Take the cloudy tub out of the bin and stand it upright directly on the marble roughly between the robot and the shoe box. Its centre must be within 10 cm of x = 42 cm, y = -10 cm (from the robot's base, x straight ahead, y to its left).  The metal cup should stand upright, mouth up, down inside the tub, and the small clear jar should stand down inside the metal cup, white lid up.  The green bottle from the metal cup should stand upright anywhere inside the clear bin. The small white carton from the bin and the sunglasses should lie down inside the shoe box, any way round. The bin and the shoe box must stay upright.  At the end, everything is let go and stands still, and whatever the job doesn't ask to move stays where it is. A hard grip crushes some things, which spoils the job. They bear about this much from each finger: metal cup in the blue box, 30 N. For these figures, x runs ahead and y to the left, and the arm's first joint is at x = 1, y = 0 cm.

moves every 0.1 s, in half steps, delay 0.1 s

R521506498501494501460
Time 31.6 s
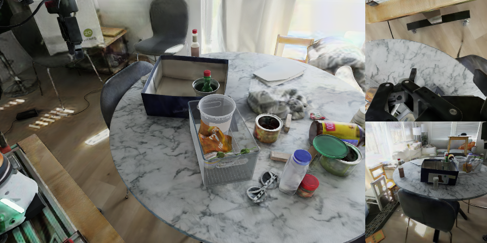C542 R419571394501597475442520579088e355474313

R542512495503486503460
R570518488506478503460
R590524484506474503460
R597526483504472504463
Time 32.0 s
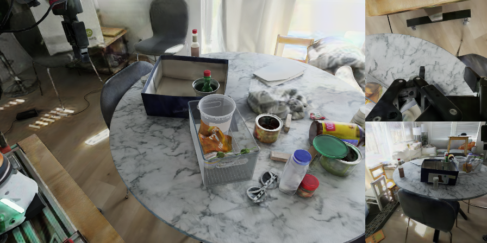C542 R425573393501597478437518576060e357474314

R598528484504470504473
R600528485504468504483
R601528487506468503494
R580520492503476503500
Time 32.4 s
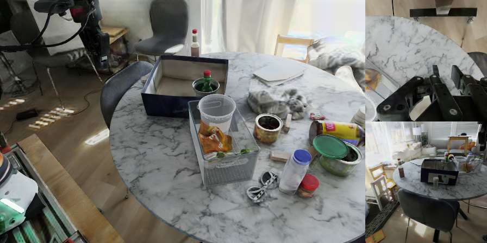C542 R438577390502598481427514567028e362473316

R582516493503474503500
R586516494504472501500
R599518492504470501500
R582514493503476500500
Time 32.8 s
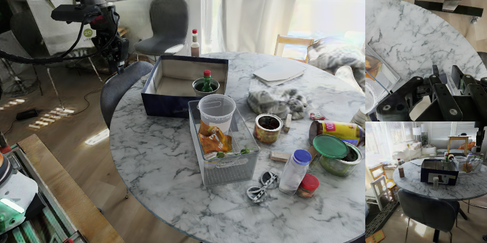C542 R449580389503599485419511557028e367472319

R586516492503476500500
R592518494503472500500
R602520492503468500500
R585516493503474500500
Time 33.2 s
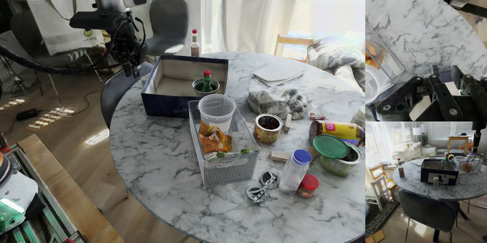C542 R461583387505599488412510547028e372472323

R589518491503474500500
R593518493503472500500
R602520492503470500500
R583516494503476500500
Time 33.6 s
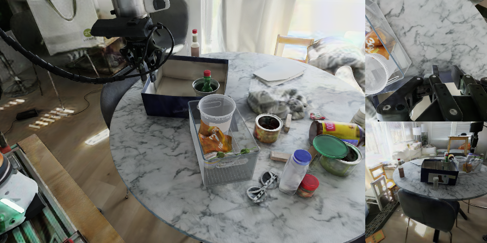C542 R472586385506599491407509535028e379473326

R586520497503476500500
R591522498504474501500
R599522498507470501500
R585518499507476501500
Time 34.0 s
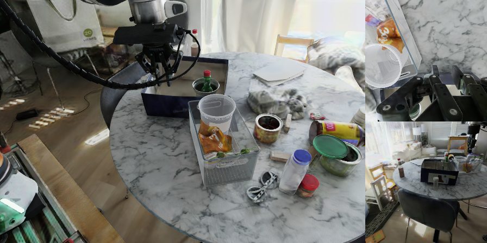C542 R484589383508599493403509523028e386474331

R583518497506478500500
R578518500506478500500
R577516502506478500500
R571514502504480498500
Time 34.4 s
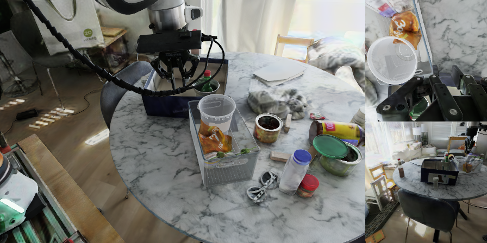C542 R494592381508600496401509512028e393476334

R561512501503484500500
R552510502503486500500
R545506503503488500500
R541504505504490498500
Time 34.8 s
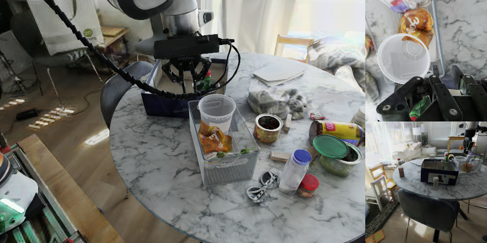C542 R501594380509600497400509504028e398477337

R537502504504492498500
R534502504504492498500
R533502503503492500500
R533502503503494500500
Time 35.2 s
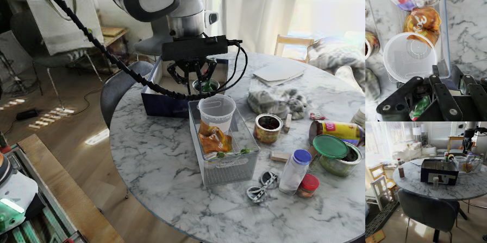C542 R504595380509600498400509500028e400479338

R527502503
R523502505
R517500505
R514498505
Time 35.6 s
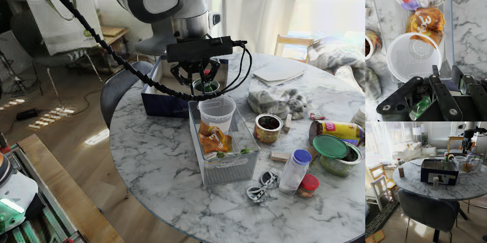C542 R506596380509600498400509499028e401479339

R514496505
R513496504
R511498502
R507500501
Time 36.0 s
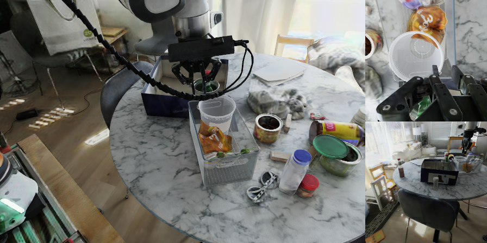C542 R508595380509600499400509499028e402480339

R504502501
hold
hold
hold
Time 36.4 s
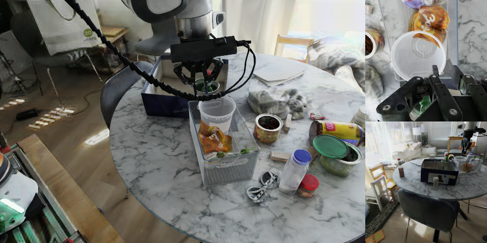C542 R509596381509600500400509498028e403480340

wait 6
R497516500
R494532500
R494556500500498500500
R494570500
R496564502
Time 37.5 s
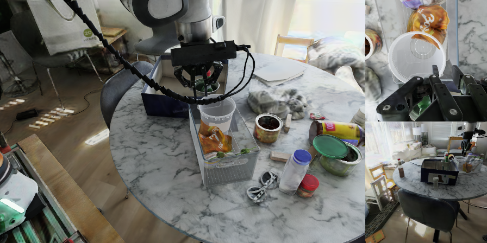C542 R508599380509600499400509498028e404481340

R497558503
R497548503
R496540504
R496532504
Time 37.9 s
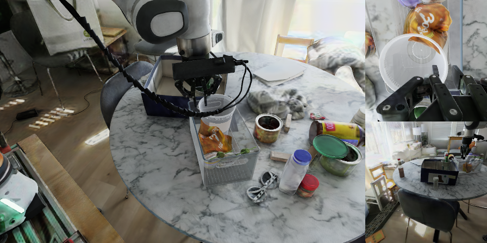C542 R508608380508600499400508498028e407483343

R496528504
R497526503
R496524502
R496526502
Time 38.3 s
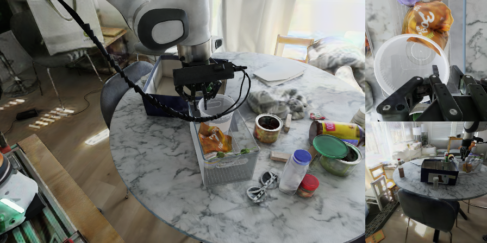C542 R508611380508600499400508498028e409484344

R496526502
R496522502
R496516502503498497472
R496510502504498498472
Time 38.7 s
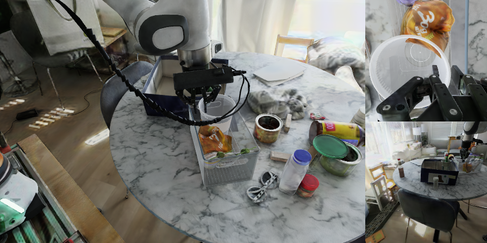C542 R508614380508600499400508498027e410485345

R496506502504498498474
R496504502501500499485
R496504502501500499495
R493504502
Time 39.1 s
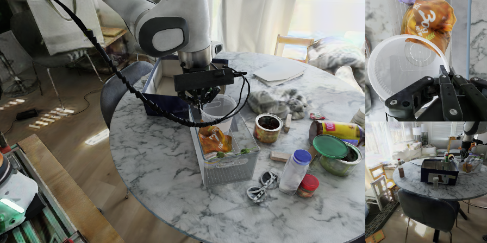C542 R508615381509600500400509497004e411485345

R494504500
R493504499
R493504499
R493504499
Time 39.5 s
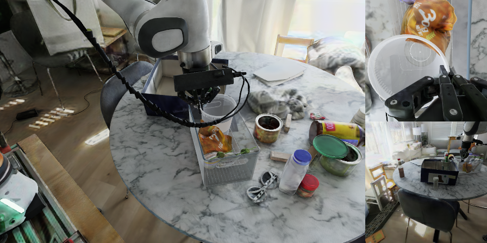C542 R508615381509600500400509497004e411485344

R493504499
R493504499
R494504500
R494504500
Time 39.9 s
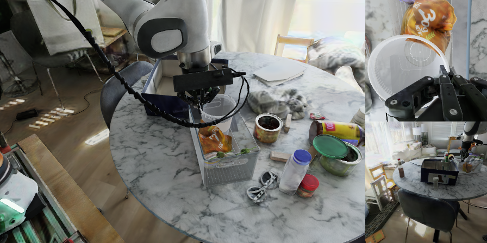C542 R508615381510600501401510497004e410485344

R496504499
R496504499
R496504499
R496504499
R496504499
R496504499
R496504499
R496504499
R496504499
R496504499
R496504499
R496482499
R496462499
R496428499
R499394499
R504366498
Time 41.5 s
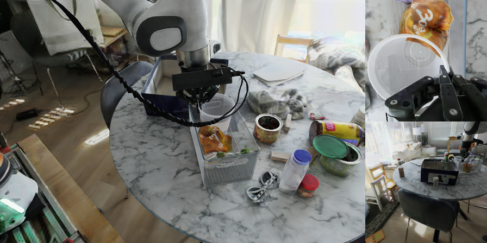C542 R507613381508600500400508497004e409484343

R507350498
R508346497
R508350494
R490362493
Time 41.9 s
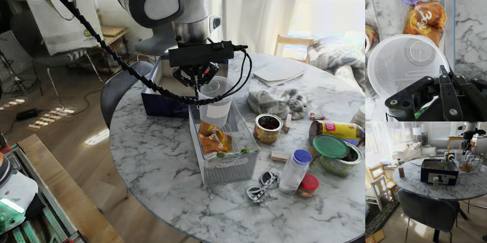C542 R506596381508600501400508496004e402479339

R471372493
R444404493
R425430491
R409454490
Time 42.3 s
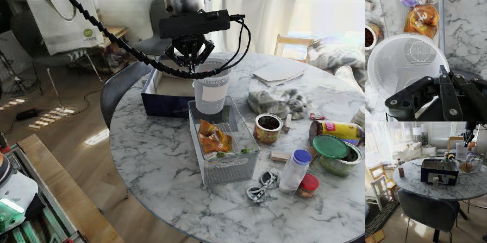C542 R501581382508600501400508496004e393476334

R429468489
R427472488
R423474490
R413474489
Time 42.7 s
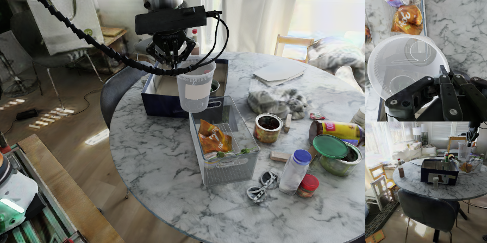C542 R489580381507600500400507496004e385473329

R433472493
R430470494501502493496
R426472492501502493496
R415474493501502493496
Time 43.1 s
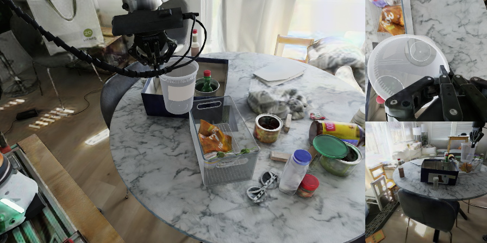C542 R476580381507600500400506496004e375472323

R437474495503504494496
R433472496503504494496
R429472495503504494496
R418474496503502494496
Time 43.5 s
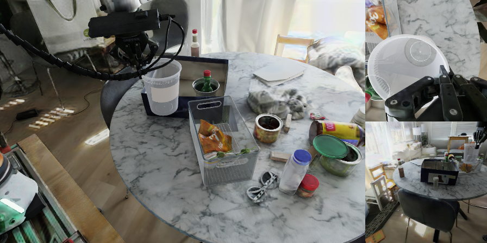C542 R466580380507600500400507496004e368472319

R435474498503502494496
R433486496503502494496
R430500496
R439504499
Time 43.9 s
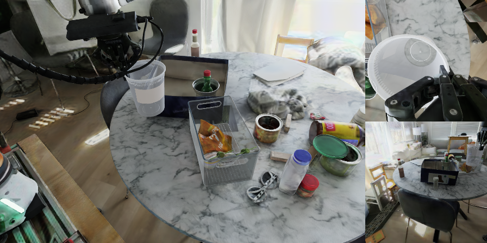C542 R455581380508600499400507495004e360474314

R455526502504504496496
R471542506504504496496
R488532508504504496496
R499544510504502496496
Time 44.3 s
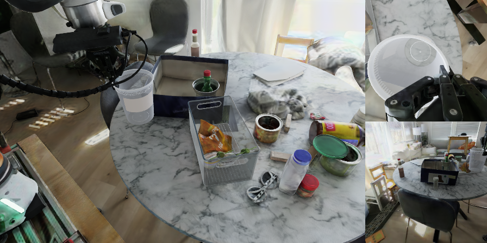C542 R447588378507600498400507496004e356475311

R508554515504502496496
R512540516504502496496
R514552518
R516556518
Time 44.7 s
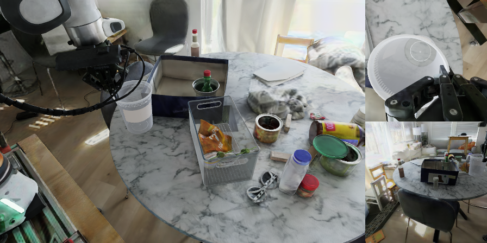C542 R445598377508600499400508496004e359474314

R518544519
R518546516
R519540517
R519536517
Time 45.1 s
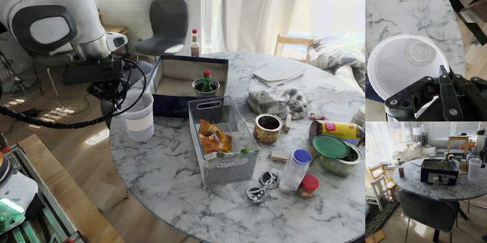C542 R445606377508600500400508496004e364473318

R521526516
R521520516
R522514517
R523510516
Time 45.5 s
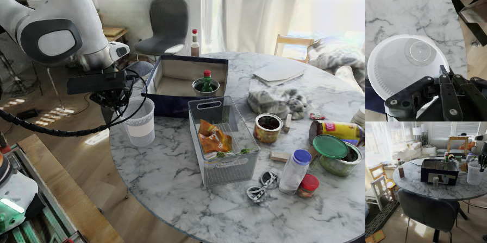C542 R444612378508600500400508496004e369472322

R522504514
R522504514
R522504514
R522506514
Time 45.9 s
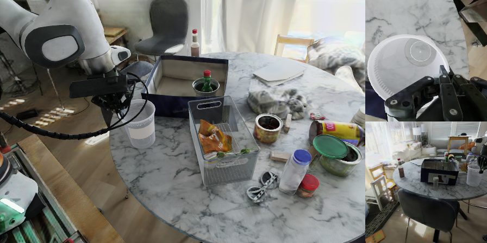C542 R444615378508600500400508496004e372472324

R520508513
R520502513501504496535
R519500509500504497535
R519500509501502499533
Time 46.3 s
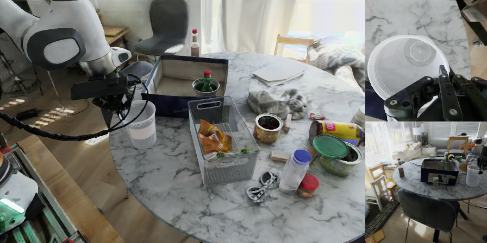C542 R445616378508600500400508496010e373472325

R520496510501502499523
R522492512503502497513
R523490513
R522490512
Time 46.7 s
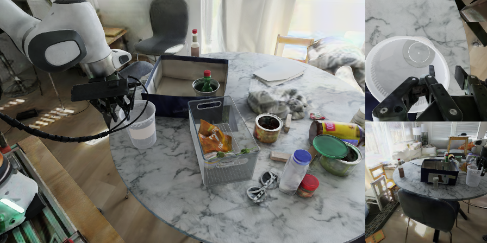C542 R445617378508600500400508496038e374472325

R517492508
R512496505
R504500504
hold
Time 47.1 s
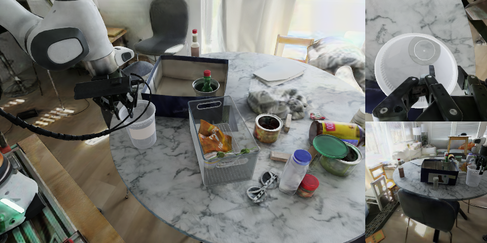C542 R448616379509600501400509497038e375472326

R494502503
R496500502
hold
hold
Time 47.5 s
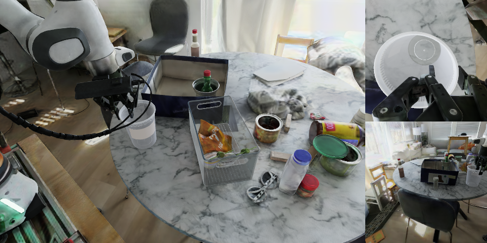C542 R447616380509600501400509497038e375472326

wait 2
R499478499
R499458499
R513426498499500501488
R525398496497500503488
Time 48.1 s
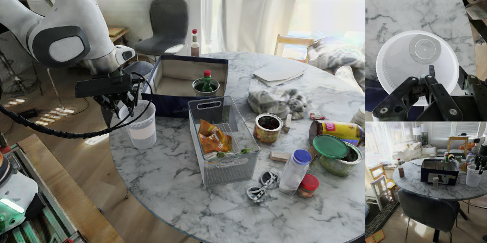C542 R448613380509600500400509497036e374472324

R551412495498500509490
R569438495495498514500
R580470495495496520500
R589496500493496526500
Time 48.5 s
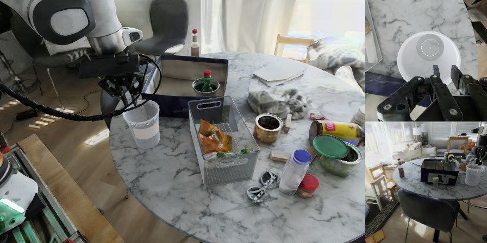C542 R456602379507600498400507499026e372472322

R595512505491496527500
R600520509492496530500
R601522511493496529500
R604522510493496529500
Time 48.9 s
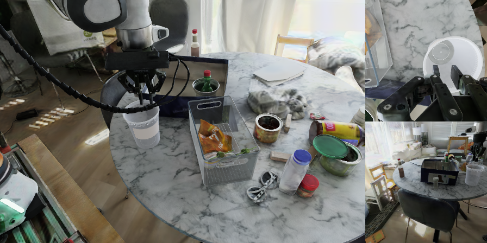C542 R469601378497600494400497499026e384473329

R605518509493496529500
R604516510494496530500
R605516512496496529500
R604516513497496530500
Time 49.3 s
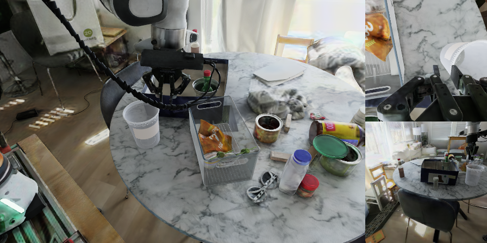C542 R483602377486598488401486499026e399479339

R598516514499496528500
R589514515500496527500
R577514516501498523500
R563510517504498520500
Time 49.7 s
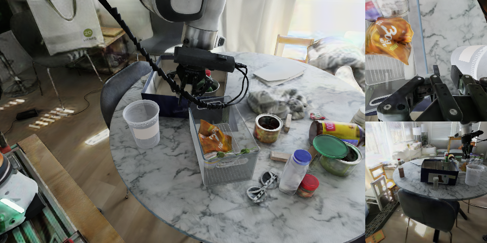C542 R497604376476596483403475500026e413487346

R550508516505498518500
R540504515506496517500
R533504514506496514500
R529502516508498512500
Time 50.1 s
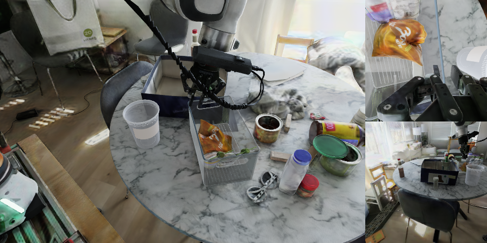C542 R504605377471594480405470501026e421494350

R525502514509498511500
R523502513509498511500
R522502512511498512500
R516502512511498512500
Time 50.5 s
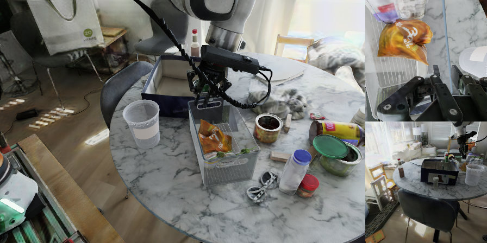C542 R508605377469593479405468501026e424498351

R511504512510498509500
R506504514510498509500
R502502513512498508500
R499500513512498508500
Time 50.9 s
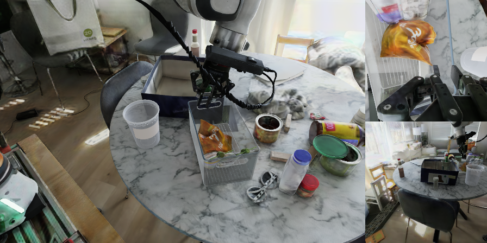C542 R509605377467592479406467501026e426500352

R499500513512498508500
R500500508509498505500
R500500506506498505500
R499502504
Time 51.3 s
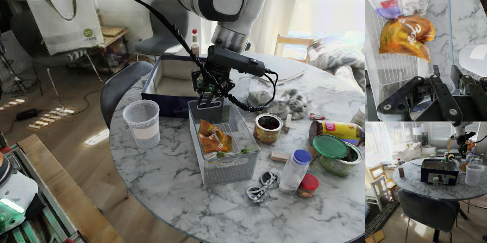C542 R509605378465592482407464499026e427501351

R499500504
hold
hold
hold
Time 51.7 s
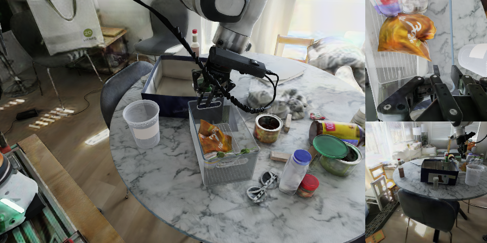C542 R509605379464592483407463498026e428502351

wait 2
R497520497499498499500
R496542496500494500500
R494568497499492501500
R497588497500490500500
R500600497499492499500
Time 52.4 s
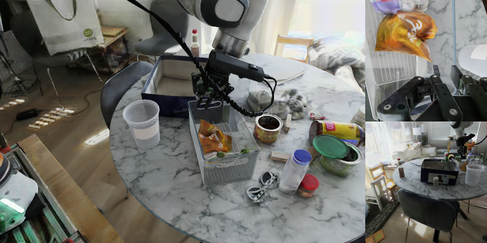C542 R508610379463591482408461497026e430504352

R501602496
R503600494
R504596496
R505588494
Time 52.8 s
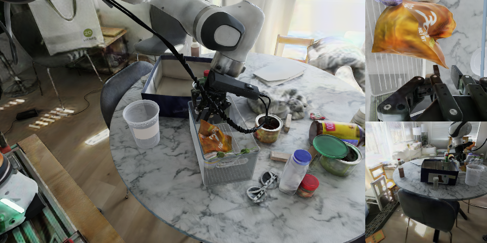C542 R508625379462590481408460495026e433509354

R504578496
R504552496
R506538497
R507530498
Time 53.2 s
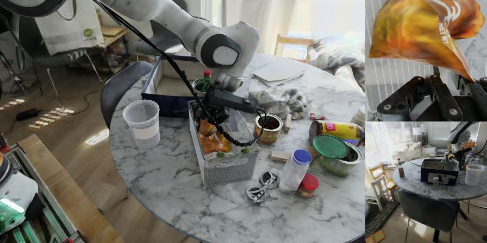C542 R507636378462590481408460495026e436514355

R508530500
R508534500
R507528498
R508520500
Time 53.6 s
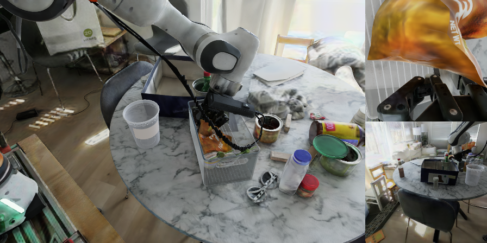C542 R507639378462590481408460495026e437516355

R508516500501498493500
R511516499501498493500
R511516499501498493500
R513516501502498491500
R514516499502498491500
R516516501501498490500
R516516501501498490500
R518516501502498489500
R518516501502498489500
R518516501502498489500
R517516499501498490500
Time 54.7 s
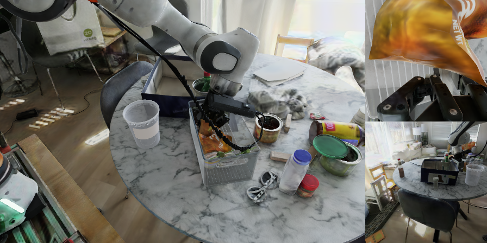C542 R508639379463591481408461495026e437516355

R517516499501498490500
R517516499502498489500
R517516499501498487500
R517516499501498487500
R515516498499498489500
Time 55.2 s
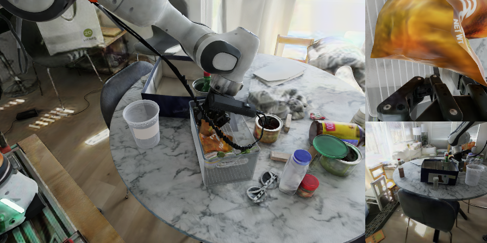C542 R509639379464591482408462495026e437516355

R515516498499498489500
R515516498499498489500
R514516496499498489500
R513516495499498489500
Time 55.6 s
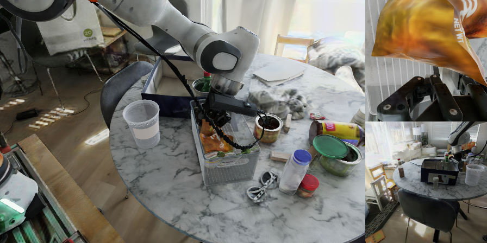C542 R510639379465592482407463494026e437516355

R513516495499500489500
R513516495499500489500
R513516495499500489500
R513516495499500489500
